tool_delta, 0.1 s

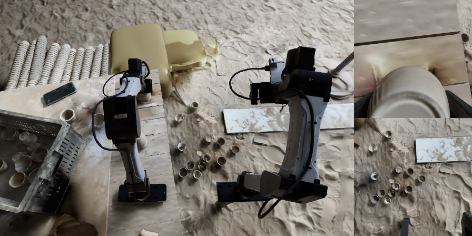R 297 585 393, -1 88 47, 100 0 2, 98. L -192 830 610, -3 87 49, 100 0 6, 65. Camera 892, -2 88 47, 100 2 0

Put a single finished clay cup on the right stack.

R500500500 L490500513500501500499
